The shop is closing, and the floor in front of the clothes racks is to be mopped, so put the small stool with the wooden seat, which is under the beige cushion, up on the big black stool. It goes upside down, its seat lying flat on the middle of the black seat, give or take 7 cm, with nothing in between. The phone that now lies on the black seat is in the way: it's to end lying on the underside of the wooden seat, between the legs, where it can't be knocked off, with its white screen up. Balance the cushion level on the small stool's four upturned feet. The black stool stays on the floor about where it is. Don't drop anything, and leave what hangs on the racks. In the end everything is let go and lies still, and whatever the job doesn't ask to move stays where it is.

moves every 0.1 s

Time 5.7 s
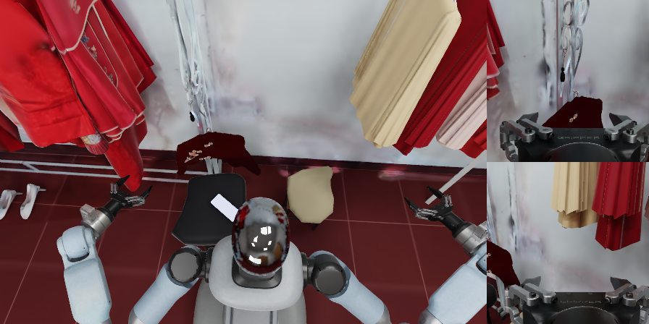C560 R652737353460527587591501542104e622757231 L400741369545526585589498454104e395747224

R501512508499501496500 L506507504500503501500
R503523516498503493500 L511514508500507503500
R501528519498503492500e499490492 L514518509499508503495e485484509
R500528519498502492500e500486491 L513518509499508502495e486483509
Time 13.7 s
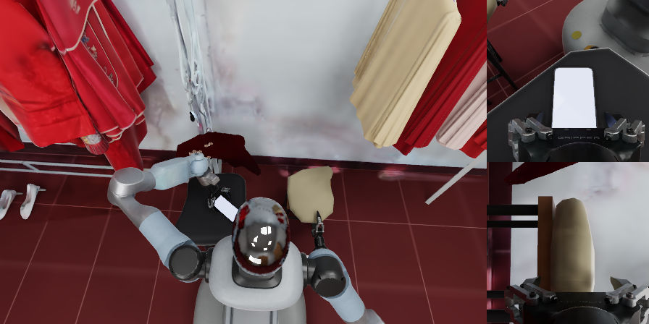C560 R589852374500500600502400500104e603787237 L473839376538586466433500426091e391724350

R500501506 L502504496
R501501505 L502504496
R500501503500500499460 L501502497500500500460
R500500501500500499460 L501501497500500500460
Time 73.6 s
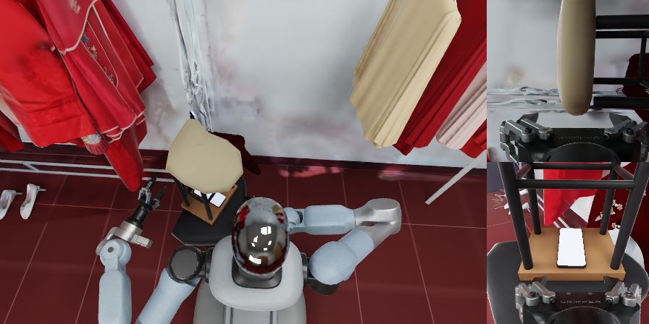C560 R486817372430556545554501584086e626748329 L420739369542493590503600506104e408737213

done
